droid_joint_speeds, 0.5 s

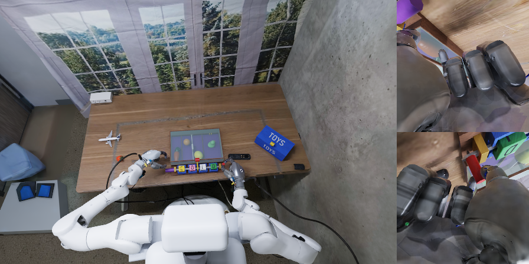R joints -90 -55 -22 -134 3 -27 -43, 413 -165 64, 49 57 -66, -76 65 0, 13, tips -40 -156 238, -39 -176 238, -15 -141 140, 8 -146 132, 23 -149 128. L joints 75 76 15 -126 6 13 1, 425 192 74, 3 -34 -94, 100 8 0, 39, tips -64 137 233, -64 185 233, -27 144 136, -6 144 133, 13 147 129. Camera -112 -8 1353, 51 0 -86, 0 -100 0

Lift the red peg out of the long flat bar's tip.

[-0.17, -0.25, 0.31, -0.37, 0.13, -0.35, 0.07, 1.00, 0.000, 0.000, 0.000, 0.000, 0.000, 0.000, 0.000, 0.000, 0.000, 0.000, 0.000, 0.000, 0.000, 0.000, 0.000, 0.00, 0.00, 0.00, 0.00, 0.00, 0.00, 0.00, 0.59, 0.000, 0.000, 0.000, 0.000, 0.000, 0.000, 0.000, 0.000, 0.000, 0.000, 0.000, 0.000, 0.000, 0.000, 0.000]
